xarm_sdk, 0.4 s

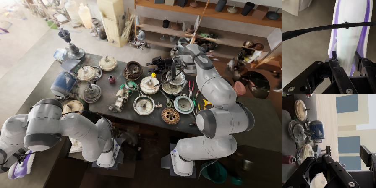R 483 36 473, -17 96 -21, 9 23 97, 56. L -172 879 144, -34 24 -91, 3 -96 -27, 32. Camera -139 45 1180, 50 3 -87, 9 -100 2
right.set_servo_cartesian([483.0, 36.4, 473.1, 102.1, -7.2, -171.8])
right.set_gripper_position(545)
left.set_servo_cartesian([-171.9, 879.3, 144.4, -163.5, 18.9, 7.5])
left.set_gripper_position(313)

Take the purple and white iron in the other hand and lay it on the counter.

right.set_servo_cartesian([483.1, 36.5, 473.2, 102.2, -7.2, -171.8])
right.set_gripper_position(536)
left.set_servo_cartesian([-172.1, 878.3, 131.7, -163.5, 18.3, 8.1])
left.set_gripper_position(4)
